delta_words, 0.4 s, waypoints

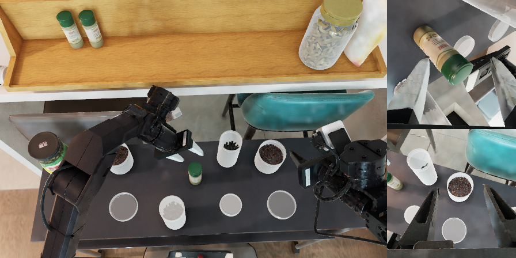R 233 640 268, -31 58 75, 93 0 37, 52. L -16 820 326, 61 78 -13, 79 -61 2, 62. Camera 776, -1 89 45, 100 1 0

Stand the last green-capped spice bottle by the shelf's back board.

R right 0 tipaway 0 open 1 L left 14 up 1 near 9 tipaway 17 cw 16 tipright 25 open 1
